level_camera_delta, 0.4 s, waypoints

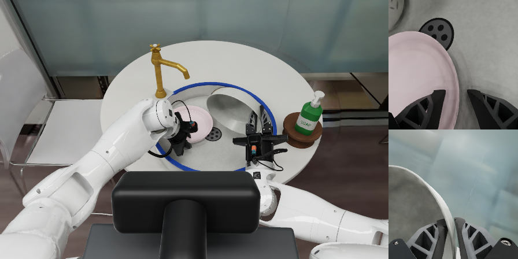R 191 591 572, 7 -32 95, 92 -35 -18, 5. L -14 789 621, 38 86 34, 9 33 -94, 25. Camera 818, 0 76 65, 100 0 0

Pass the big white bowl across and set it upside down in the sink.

R500500500500500500495 L489476489500500500501
